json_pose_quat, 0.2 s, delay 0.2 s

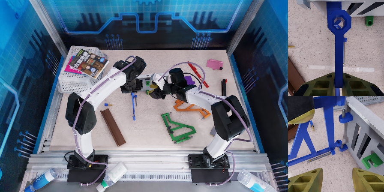R 351 -18 147, 28 82 -50, 94 -34 -2, 33. L 335 84 167, 21 0 -98, 7 -100 2, 6. Camera -151 12 970, 49 1 -87, 0 -100 -1
{"right": {"position": [0.351, -0.018, 0.147], "rotation": [0.294, -0.710, -0.495, -0.405], "gripper": 0.033}, "left": {"position": [0.335, 0.084, 0.167], "rotation": [0.006, 0.994, 0.035, 0.107], "gripper": 0.006}}

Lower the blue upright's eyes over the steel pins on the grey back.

{"right": {"gripper": 0.034}, "left": {"position": [0.345, 0.084, 0.165], "rotation": [-0.004, 0.991, 0.046, 0.125], "gripper": 0.000}}
